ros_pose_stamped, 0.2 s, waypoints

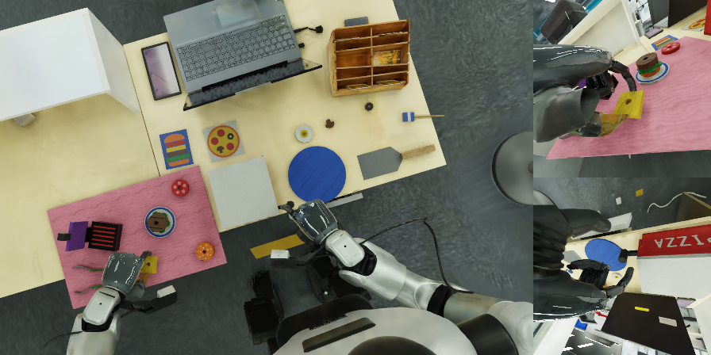R 279 -5 97, 18 30 -94, 94 22 25, 71, tips 23 94 133, 19 171 137, 2 107 74, -20 110 78, -39 109 74. L 299 410 41, -3 -5 -100, -93 37 1, 44, tips 55 -107 118, 61 -158 129, 28 -105 68, 7 -114 72, -12 -119 68. Camera 348 44 1263, 6 -2 -100, -34 -94 0
right_pose: {position: {x: 0.2794, y: -0.0052, z: 0.0971}, orientation: {x: -0.599, y: -0.781, z: -0.175, w: 0.020}}
right_gripper: {position: 0.0709}
right_thumb: {thumb_x: 0.0232, thumb_y: 0.0939, thumb_z: 0.1328}
right_index: {index_x: 0.0188, index_y: 0.1709, index_z: 0.1369}
right_middle: {middle_x: 0.0020, middle_y: 0.1071, middle_z: 0.0742}
right_ring: {ring_x: -0.0195, ring_y: 0.1101, ring_z: 0.0777}
right_little: {little_x: -0.0395, little_y: 0.1087, little_z: 0.0743}
left_pose: {position: {x: 0.2988, y: 0.4097, z: 0.0414}, orientation: {x: 0.559, y: -0.828, z: 0.013, w: 0.028}}
left_gripper: {position: 0.0442}
left_thumb: {thumb_x: 0.0552, thumb_y: -0.1066, thumb_z: 0.1181}
left_index: {index_x: 0.0611, index_y: -0.1576, index_z: 0.1294}
left_middle: {middle_x: 0.0284, middle_y: -0.1051, middle_z: 0.0675}
left_ring: {ring_x: 0.0073, ring_y: -0.1142, ring_z: 0.0720}
left_little: {little_x: -0.0124, little_y: -0.1193, little_z: 0.0681}

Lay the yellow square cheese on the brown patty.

right_pose: {position: {x: 0.2793, y: -0.0051, z: 0.0973}, orientation: {x: -0.599, y: -0.781, z: -0.174, w: 0.020}}
right_gripper: {position: 0.0731}
right_thumb: {thumb_x: 0.0232, thumb_y: 0.0939, thumb_z: 0.1327}
right_index: {index_x: 0.0188, index_y: 0.1708, index_z: 0.1369}
left_pose: {position: {x: 0.3313, y: 0.3940, z: 0.0802}, orientation: {x: 0.560, y: -0.828, z: 0.012, w: 0.023}}
left_gripper: {position: 0.0267}
left_index: {index_x: 0.0613, index_y: -0.1583, index_z: 0.1294}
